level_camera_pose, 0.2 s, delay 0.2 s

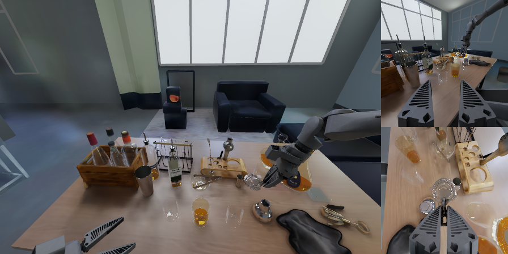R 356 575 448, -29 95 8, 26 0 97, 17. L -222 527 225, 70 34 63, 67 0 -74, 91. Base. Camera 696, -1 50 87, 100 1 0
R589644362471595508526500597017 L445632306570534563567500426091 B500500500

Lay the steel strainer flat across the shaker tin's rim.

R580642361471596507526501597011 L445632306570534563567500426093
